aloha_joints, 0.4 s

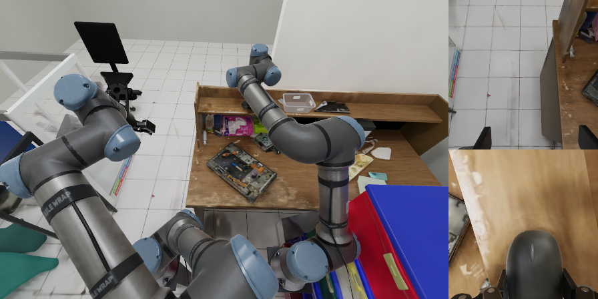R joints -69 -126 -54 -86 87 -56, 763 -132 251, 8 -1 -100, 97 -24 8, 55. L joints -45 -53 -111 -85 71 41, 372 328 411, 47 -1 -88, 1 -100 1, 88. Camera -102 27 920, 62 -2 -78, 1 -100 3
[-0.785, -0.931, -1.940, -1.489, 1.236, 0.707, 1.00, -1.197, -2.202, -0.935, -1.506, 1.524, -0.971, 0.62]

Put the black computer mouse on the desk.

[-0.785, -0.931, -1.940, -1.489, 1.236, 0.707, 1.00, -1.240, -1.918, -1.305, -1.427, 1.519, -0.875, 0.17]
